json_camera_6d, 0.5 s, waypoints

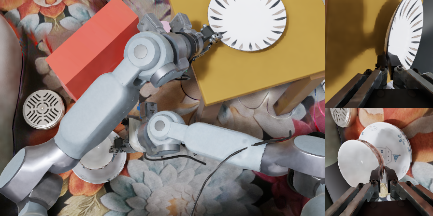R -153 132 1233, -55 27 79, 83 10 55, 11. L 144 -176 1008, 58 -26 78, 55 -58 -60, 4. Camera 1332, 0 -28 -96
{"right": {"position": [-0.153, 0.132, 1.233], "rotation": [-0.072, -0.957, 0.280, 0.829, 0.099, 0.551], "gripper": 0.011}, "left": {"position": [0.144, -0.176, 1.008], "rotation": [-0.607, -0.770, 0.195, 0.546, -0.583, -0.601], "gripper": 0.004}}

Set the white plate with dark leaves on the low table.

{"right": {"position": [-0.152, 0.130, 1.241], "rotation": [-0.072, -0.958, 0.277, 0.832, 0.095, 0.547], "gripper": 0.000}, "left": {"position": [0.158, -0.188, 1.015], "rotation": [-0.601, -0.775, 0.196, 0.550, -0.578, -0.602], "gripper": 0.000}}
